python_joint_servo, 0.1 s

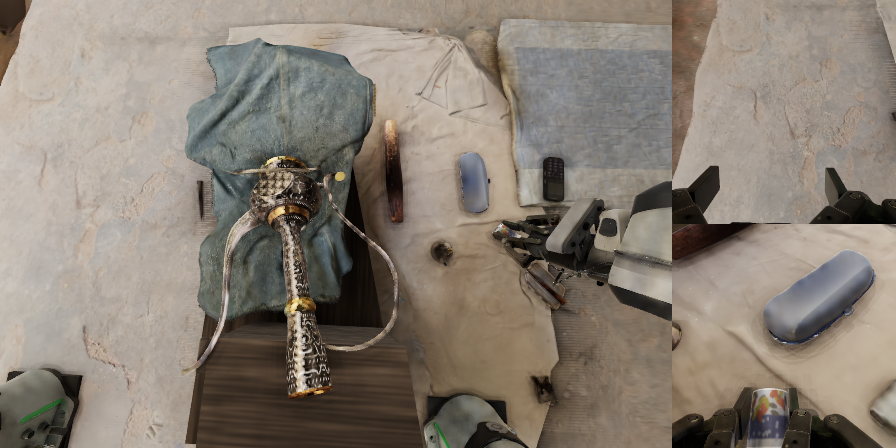R joints -63 21 37 -146 70 154 -146, 433 -572 23, 39 48 -79, 77 -63 0, 34. L joints 4 -64 7 -162 2 125 7, 345 528 381, 46 -1 -89, 0 -100 1, 88. Camera 297 -196 685, 20 3 -98, 5 -100 -2
right.servo_j([-1.095, 0.370, 0.638, -2.548, 1.227, 2.692, -2.555])
right.gripper.move(0.034)
left.servo_j([0.065, -1.121, 0.115, -2.835, 0.039, 2.174, 0.115])
left.gripper.move(0.088)

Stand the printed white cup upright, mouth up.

right.servo_j([-1.104, 0.365, 0.640, -2.552, 1.225, 2.687, -2.557])
